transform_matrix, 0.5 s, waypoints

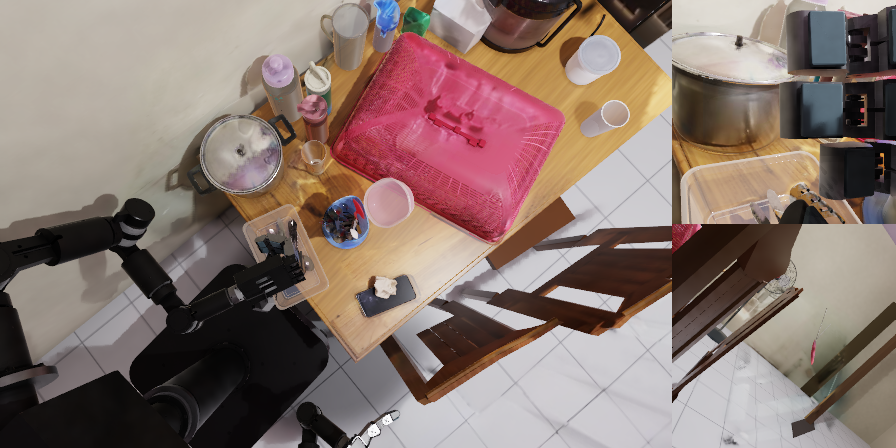R 342 -470 185, 93 -1 -35, 2 100 1, 114, tips -112 -40 144, -162 -174 130, -136 -195 131, -110 -214 123. L 435 106 163, 26 71 -65, 90 7 44, 0, tips -112 76 122, -91 87 106, -55 89 105, -34 108 98. Camera 507 -60 1286, 8 8 -99, 69 -72 0
right matrix: -0.355 0.017 0.935 0.342 0.020 1.000 -0.011 -0.470 -0.935 0.015 -0.355 0.185; gripper: 0.114; thumb: -0.112 -0.040 0.144; index: -0.162 -0.174 0.130; middle: -0.136 -0.195 0.131; ring: -0.110 -0.214 0.123
left matrix: -0.358 0.897 0.261 0.435 0.697 0.070 0.714 0.106 0.622 0.437 -0.649 0.163; gripper: 0.000; thumb: -0.112 0.076 0.122; index: -0.091 0.087 0.106; middle: -0.055 0.089 0.105; ring: -0.034 0.108 0.098

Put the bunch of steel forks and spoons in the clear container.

right index: -0.162 -0.174 0.131; ring: -0.109 -0.214 0.123
left matrix: -0.345 0.902 0.261 0.435 0.697 0.059 0.715 0.104 0.629 0.429 -0.648 0.139; index: -0.091 0.088 0.106
